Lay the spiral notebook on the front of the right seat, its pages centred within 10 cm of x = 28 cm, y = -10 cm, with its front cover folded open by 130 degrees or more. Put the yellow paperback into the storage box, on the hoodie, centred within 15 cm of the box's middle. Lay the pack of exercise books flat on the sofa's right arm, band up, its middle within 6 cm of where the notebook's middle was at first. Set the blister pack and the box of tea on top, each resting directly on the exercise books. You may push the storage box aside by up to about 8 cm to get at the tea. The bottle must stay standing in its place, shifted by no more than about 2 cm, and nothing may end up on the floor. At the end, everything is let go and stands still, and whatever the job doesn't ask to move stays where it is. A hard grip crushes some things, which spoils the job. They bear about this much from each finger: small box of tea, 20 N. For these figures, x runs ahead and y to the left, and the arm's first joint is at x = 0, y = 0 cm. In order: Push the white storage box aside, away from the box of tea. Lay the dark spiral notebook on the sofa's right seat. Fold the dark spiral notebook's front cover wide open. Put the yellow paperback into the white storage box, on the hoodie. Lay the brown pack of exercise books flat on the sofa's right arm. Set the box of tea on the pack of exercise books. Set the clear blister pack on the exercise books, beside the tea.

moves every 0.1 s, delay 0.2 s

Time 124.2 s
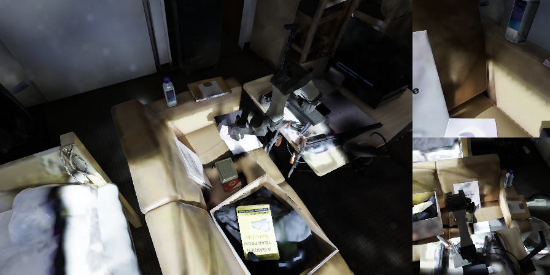C554 R526738426411532532531491595043

R494470534497515510500
R496471536497515510500
R498469542498517510500
R497471535498515510500
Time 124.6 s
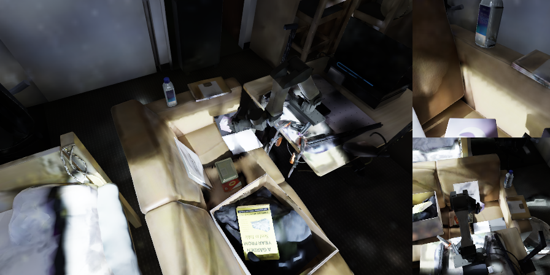C554 R527734437415528545544493589044

R497471535498515510500
R498471536498515510500
R499469542498516510500
R498472536499514509500
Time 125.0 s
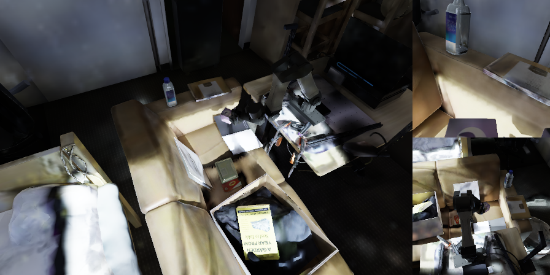C554 R528730449421525556557495582044

R499474536499514508500
R500475537499514508500
R501473542499516508500
R500476535499514507500
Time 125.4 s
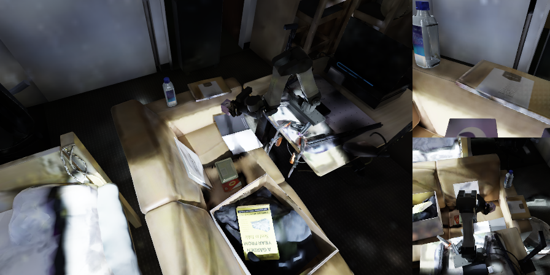C554 R529725460429522567568498573044

R500478535500513506500
R498480537500512506506
R496479542500512507500
R493479548500512507500
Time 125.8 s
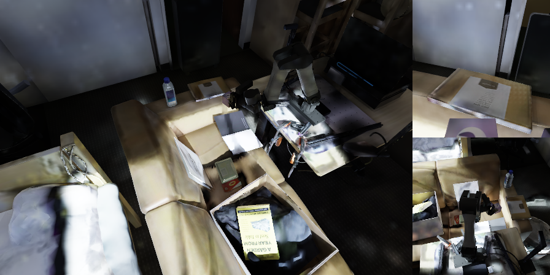C554 R531722472438520576577500563044

R490481547500509507500
R488483541500506506500
R486490540501502505500
R484496540501500504500
